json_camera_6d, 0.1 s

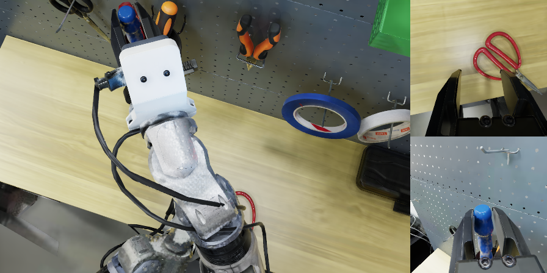R -82 -126 521, -32 -92 24, 95 -31 9, 20. L 1 132 857, 28 -22 93, 89 43 -17, 43. Camera 964, 0 -25 -97
{"right": {"position": [-0.082, -0.126, 0.521], "rotation": [0.008, -0.252, -0.968, 0.947, -0.308, 0.088], "gripper": 0.020}, "left": {"position": [0.001, 0.132, 0.857], "rotation": [0.369, -0.875, -0.314, 0.886, 0.433, -0.167], "gripper": 0.043}}

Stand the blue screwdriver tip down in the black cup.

{"right": {"position": [-0.074, -0.145, 0.527], "rotation": [0.009, -0.249, -0.968, 0.954, -0.288, 0.083], "gripper": 0.000}, "left": {"position": [0.002, 0.148, 0.887], "rotation": [0.384, -0.907, -0.174, 0.908, 0.405, -0.105], "gripper": 0.044}}
